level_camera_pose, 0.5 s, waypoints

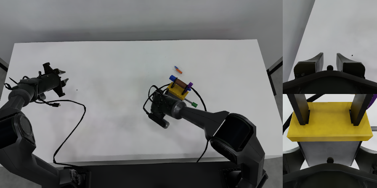R 113 842 303, 28 89 35, 80 -1 -60, 90. L -355 784 405, 17 77 61, 37 53 -76, 26. Camera 954, -2 93 38, 100 2 0
R528711326528589535580499440090 L411696351517577561537553424026

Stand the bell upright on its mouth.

R519709330518576563596500473049 L411696351517577561537553424025
